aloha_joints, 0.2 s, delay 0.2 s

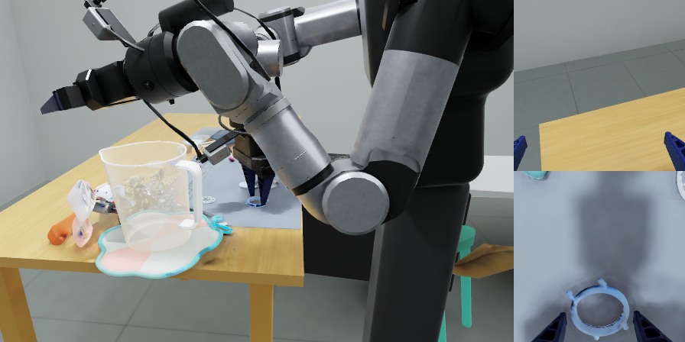R joints -87 -21 77 -95 -79 86 -37, 273 32 19, 0 0 -100, 64 -77 0, 50. L joints -23 12 11 -129 16 70 92, 534 221 240, 95 -14 -27, -15 -99 -2, 103. Camera 111 752 346, 21 -92 -34, -98 -22 0
[-0.397, 0.201, 0.198, -2.256, 0.283, 1.225, 1.612, 1.00, -1.513, -0.373, 1.352, -1.651, -1.373, 1.493, -0.637, 0.48]

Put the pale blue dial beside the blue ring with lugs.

[-0.397, 0.201, 0.198, -2.256, 0.283, 1.225, 1.612, 1.00, -1.531, -0.424, 1.311, -1.701, -1.407, 1.521, -0.583, 0.47]
